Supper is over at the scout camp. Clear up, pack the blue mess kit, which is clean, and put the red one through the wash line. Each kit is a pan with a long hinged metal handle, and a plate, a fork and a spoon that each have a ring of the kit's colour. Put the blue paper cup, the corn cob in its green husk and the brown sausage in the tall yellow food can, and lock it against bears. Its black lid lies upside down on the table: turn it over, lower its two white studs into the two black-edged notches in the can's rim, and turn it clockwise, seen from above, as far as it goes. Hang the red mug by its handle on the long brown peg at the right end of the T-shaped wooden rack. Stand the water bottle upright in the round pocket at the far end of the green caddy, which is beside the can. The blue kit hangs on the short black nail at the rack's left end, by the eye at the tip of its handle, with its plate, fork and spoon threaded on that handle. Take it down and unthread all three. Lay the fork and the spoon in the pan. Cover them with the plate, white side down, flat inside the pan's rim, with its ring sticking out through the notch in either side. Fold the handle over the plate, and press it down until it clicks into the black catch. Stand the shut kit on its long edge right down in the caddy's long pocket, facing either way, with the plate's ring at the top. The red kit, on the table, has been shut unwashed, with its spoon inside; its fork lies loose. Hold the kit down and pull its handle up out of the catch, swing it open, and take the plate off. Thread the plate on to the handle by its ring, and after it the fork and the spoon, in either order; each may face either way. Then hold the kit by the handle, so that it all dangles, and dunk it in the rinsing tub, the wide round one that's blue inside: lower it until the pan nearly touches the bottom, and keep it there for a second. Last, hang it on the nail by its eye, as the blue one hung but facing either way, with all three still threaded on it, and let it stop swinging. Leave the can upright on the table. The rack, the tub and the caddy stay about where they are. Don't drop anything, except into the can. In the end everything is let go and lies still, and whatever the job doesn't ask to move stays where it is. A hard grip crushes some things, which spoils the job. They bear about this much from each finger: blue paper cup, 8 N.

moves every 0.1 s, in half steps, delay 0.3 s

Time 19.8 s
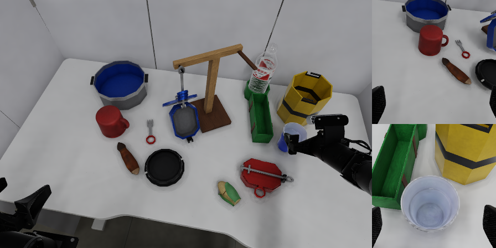C559 R586656331494567574600499508095 L423621282522554581598487483100

R494522537504500501495
R494510527502500502495
R495504519502498502495
R494500513502498502495
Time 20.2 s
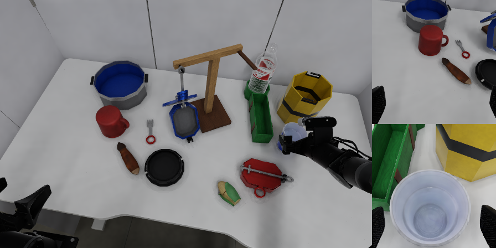C559 R586665335494568573600500508089 L423621282522554581598487483100

R496500511502500502495
R496502511502500502495
R496502511500500502495
R495500509500500502495
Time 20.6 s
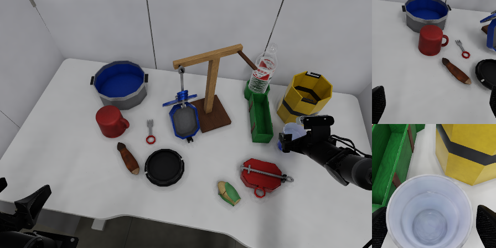C559 R586665337494568573600500508081 L423621282522554581598487483100

R497500507500500502495
R499502504500500500495
hold
R498502500500500500495
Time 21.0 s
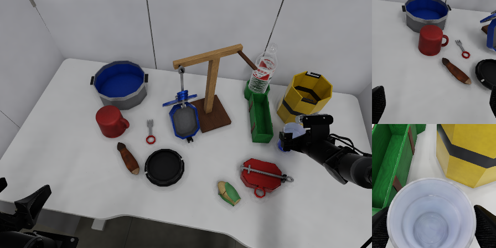C559 R585665338494567574600500508074 L423621282522554581598487483100

hold
R500502500500500500509
hold
hold
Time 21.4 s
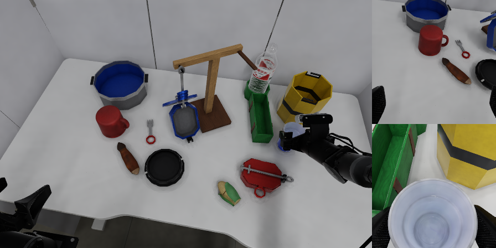C559 R585665338494567574600500508072 L423621282522554581598487483100

hold
hold
hold
R500490498
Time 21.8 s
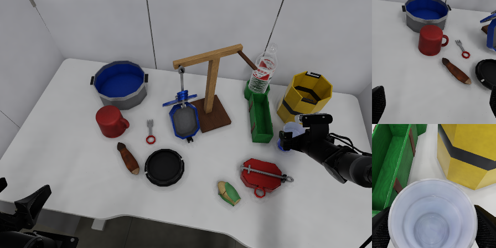C559 R585665339494567574600500508072 L423621282522554581598487483100

R500476498
R502452500
R506430501502504498500
R512416508507512495500
R514414512513522494500
R508396511514530489500
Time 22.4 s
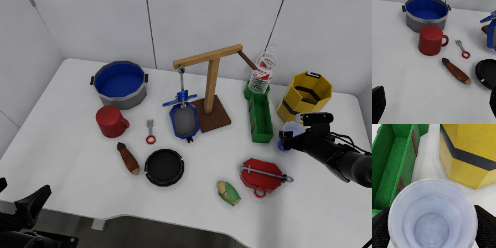C559 R584663338493568573600502508072 L423621282522554581598487483100

R501376508514536488500
R509356515512538490500
R519354519511536492500
R520396511504522497500
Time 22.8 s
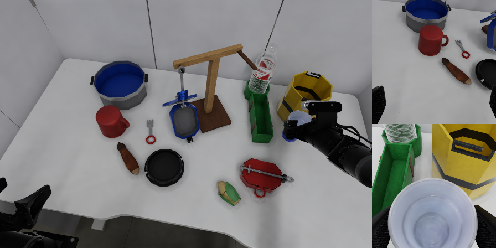C559 R584650340503564577600498498072 L423621282522554581598487483100

R530414521498516502500
R539416540496514503500
R555426572495514505500
R563448589491512508500
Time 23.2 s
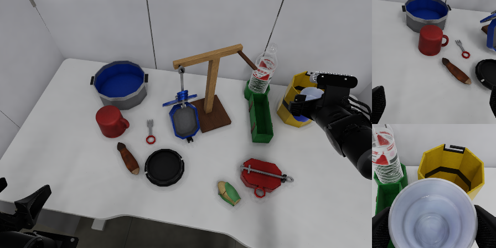C559 R586630344518559579598495481072 L423621282522554581598487483100

R561486597487506508500
R557510600487502508500
R547528587489498506500
R541534574491498506500
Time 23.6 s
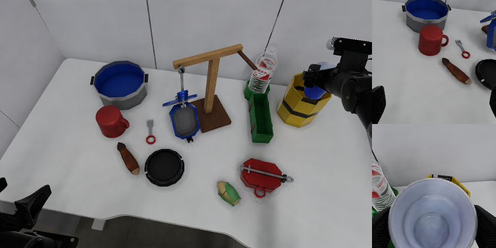C559 R594619358521561576597497475072 L423621282522554581598487483100

R528550548494498503500
R521562529
R514574512
R511580506
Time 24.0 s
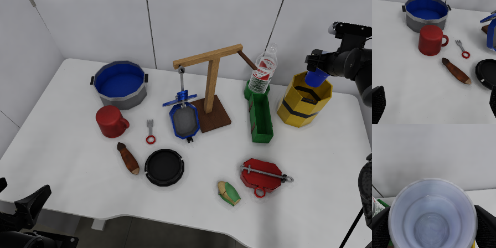C559 R600626373518567572597500476072 L423621282522554581598487483100

R510578500
R510570500
R512548498
R510532498
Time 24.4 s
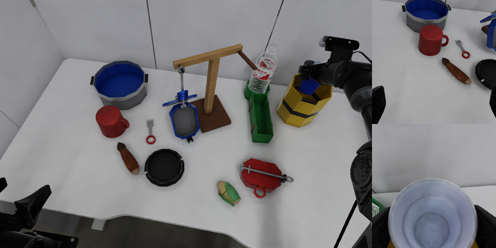C559 R601639375517568571597500477072 L423621282522554581598487483100

R510512498504502499514
R510500498502502500510
R510494498
R512494496
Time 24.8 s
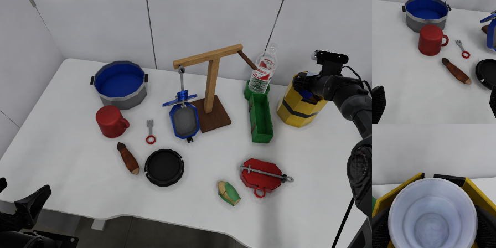C559 R601649375517568571597500477075 L423621282522554581598487483100

R512494496
R510492496
R508494497
R504494499
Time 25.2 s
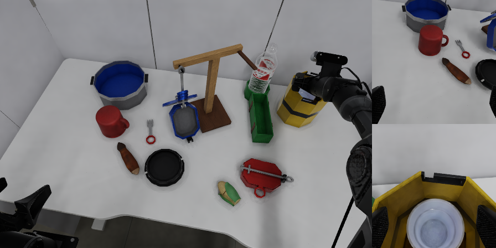C559 R601649375517568572597500477083 L423621282522554581598487483100

R504494499
R504494497
R504494497
R504496499
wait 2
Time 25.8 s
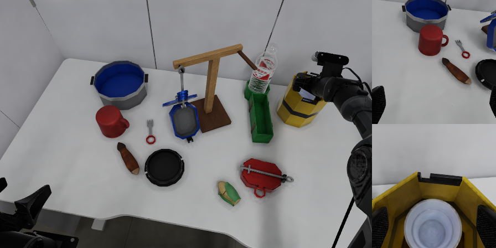C559 R602649375517568572597500476083 L423621282522554581598487483100

hold
R499484492
R496468487
R488446474
R478432465
R462446452492492499495
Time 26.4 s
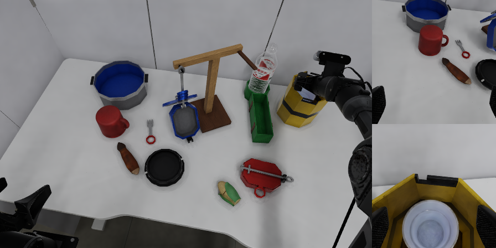C559 R603648375518567572597500476083 L423621282522554581598487483100

R448464446485486496495
R423496428473476494495
R403518415466470493500
R393536404463466494500
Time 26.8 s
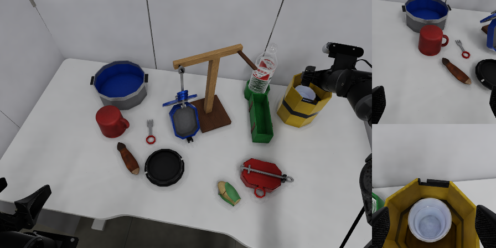C559 R601636369518568571597500476079 L423621282522554581598487483100

R391544403461466494500
R392548402460464492500
R392552402460464492500
R394554402460462492500
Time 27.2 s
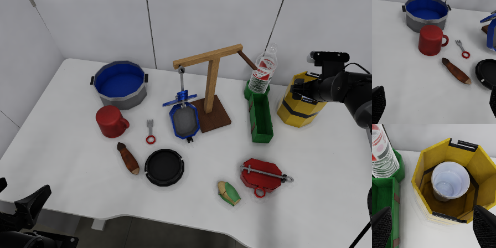C559 R588637355510578561599494491076 L423621282522554581598487483100

R396554402460462492500
R398554399462462492500
R398552399462462492500
R402552397464462492500
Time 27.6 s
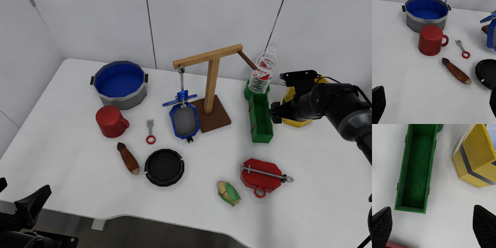C559 R571645340502590544599492512076 L423621282522554581598487483100

R403552394466462491500
R409554393468464491500
R415554392468464491500
R427550401472468490500
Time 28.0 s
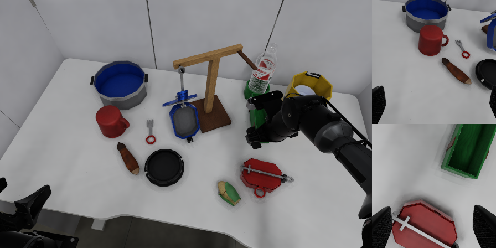C559 R554652324498597526594494533076 L423621282522554581598487483100

R434546408474472492500
R446542422479478493500
R454538433481482495500
R467534447485486496500
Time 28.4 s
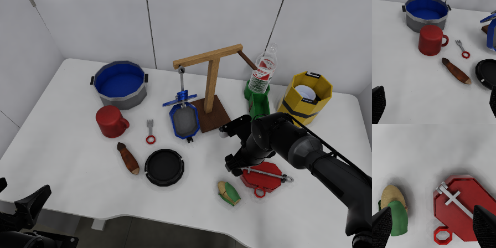C559 R540659308498599511586497551076 L423621282522554581598487483100

R473530458487490496500
R485522470489494498500
R490518479491498497500
R495514485493498497500
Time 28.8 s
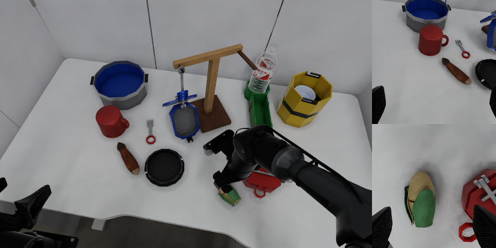C559 R534663300499600504580499560076 L423621282522554581598487483100

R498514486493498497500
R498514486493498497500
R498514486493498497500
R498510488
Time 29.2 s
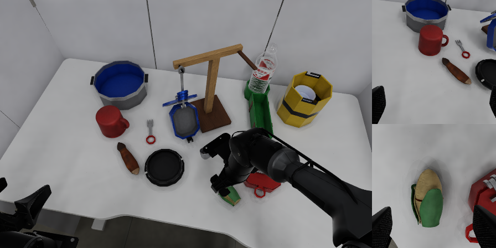C559 R532664299499600503579499561076 L423621282522554581598487483100

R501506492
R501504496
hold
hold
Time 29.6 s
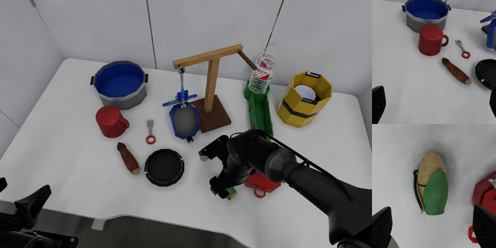C559 R532666298500600501579500562076 L423621282522554581598487483100

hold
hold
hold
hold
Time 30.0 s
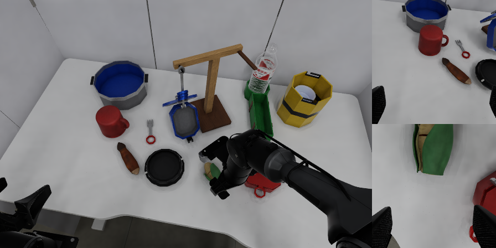C559 R532666297500600500579500562076 L423621282522554581598487483100

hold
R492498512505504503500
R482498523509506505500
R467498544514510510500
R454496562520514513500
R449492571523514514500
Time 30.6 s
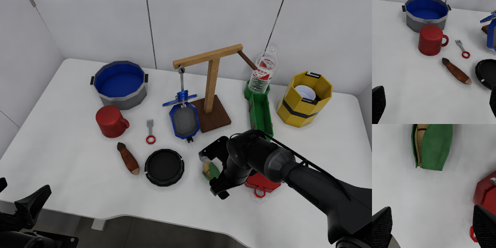C559 R532666297500600500579500561076 L423621282522554581598487483100

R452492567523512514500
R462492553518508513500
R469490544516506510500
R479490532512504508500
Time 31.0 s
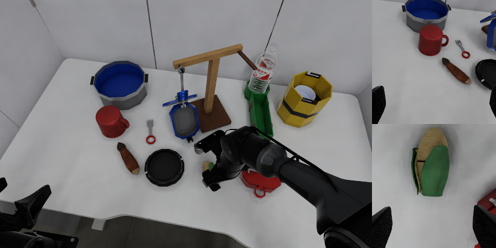C559 R527667304496600506583500555076 L423621282522554581598487483100

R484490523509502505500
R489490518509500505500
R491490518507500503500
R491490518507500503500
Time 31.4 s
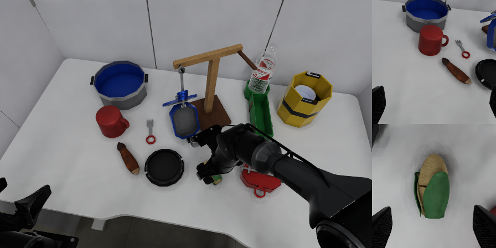C559 R523667308493599511585500552076 L423621282522554581598487483100

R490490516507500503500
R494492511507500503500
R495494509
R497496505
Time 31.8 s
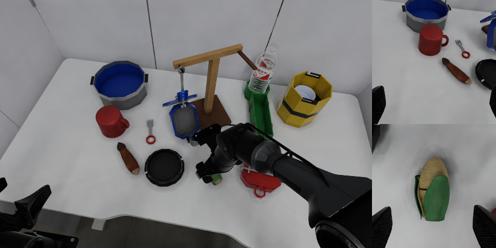C559 R523667309492599512585500552076 L423621282522554581598487483100

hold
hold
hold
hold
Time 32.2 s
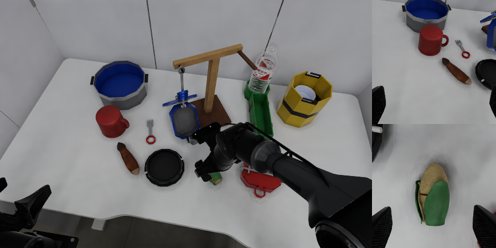C559 R522667310491599514586500552076 L423621282522554581598487483100

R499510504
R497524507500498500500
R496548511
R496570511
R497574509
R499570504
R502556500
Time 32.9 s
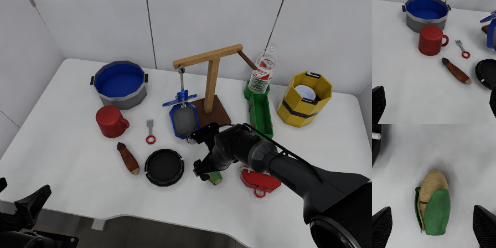C559 R521670312490598516586500552076 L423621282522554581598487483100

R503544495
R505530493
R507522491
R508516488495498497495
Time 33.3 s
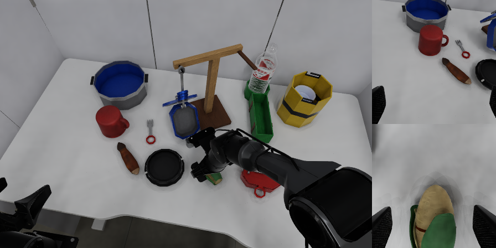C559 R519679314490598516586500552076 L423621282522554581598487483100

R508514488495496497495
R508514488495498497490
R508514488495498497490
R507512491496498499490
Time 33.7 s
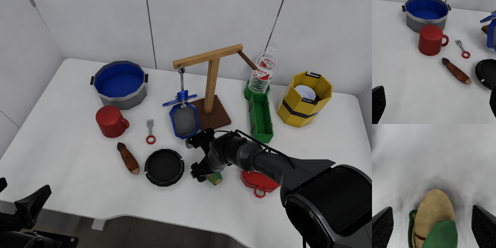C559 R519680314490598516585500552072 L423621282522554581598487483100

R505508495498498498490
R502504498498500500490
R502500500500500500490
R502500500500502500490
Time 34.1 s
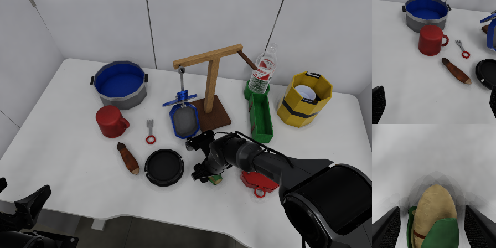C559 R520682313491598515585500553058 L423621282522554581598487483100

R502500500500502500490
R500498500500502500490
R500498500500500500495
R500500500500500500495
